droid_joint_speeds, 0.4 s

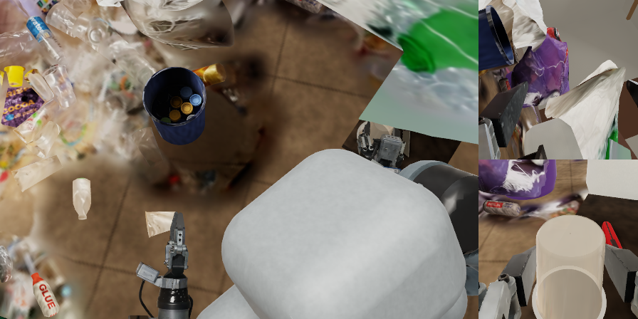R joints -112 67 21 108 32 25 56, 207 -464 222, 59 -71 -38, -77 -64 0, 56. L joints 65 -51 37 -79 -114 -23 61, 320 27 277, 72 -65 24, -31 0 95, 88. Camera 23 107 1484, 24 -20 -95, -64 -77 0

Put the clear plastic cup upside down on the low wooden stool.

[0.05, 0.02, -0.02, -0.09, 0.00, 0.04, -0.03, 0.47, 0.00, 0.00, 0.00, 0.00, 0.00, 0.00, 0.00, 0.13]
